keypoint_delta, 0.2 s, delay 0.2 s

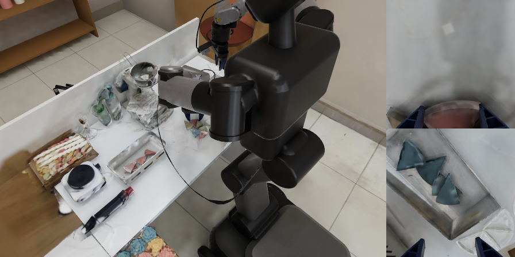R 135 845 1113, 0 100 0, -29 0 96, 42. L 7 995 870, 0 100 0, 100 0 8, 44. Camera 1011, 0 77 63, 100 0 0

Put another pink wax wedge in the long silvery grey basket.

R500500500499500504501500496 L501491499494500499503500499
